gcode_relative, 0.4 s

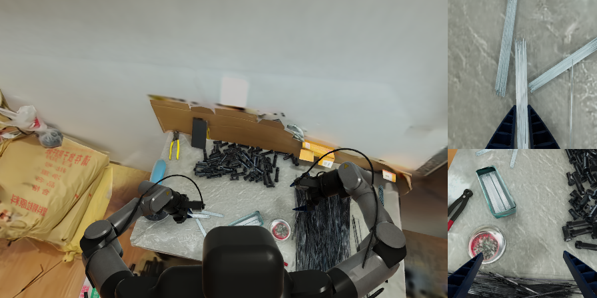R 394 -311 172, 2 59 -81, 100 -4 0, 98. L 376 132 26, -4 -42 -91, -100 8 1, 12. Camera -12 15 1313, 49 -3 -87, -4 -100 2

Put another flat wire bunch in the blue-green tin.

T1 G91 G1 X0.0 Y0.0 Z0.0 A0.0 B0.0 C0.0 S97.6
T2 G91 G1 X-6.4 Y-12.4 Z27.8 A-0.1 B0.0 C3.3 S0.0
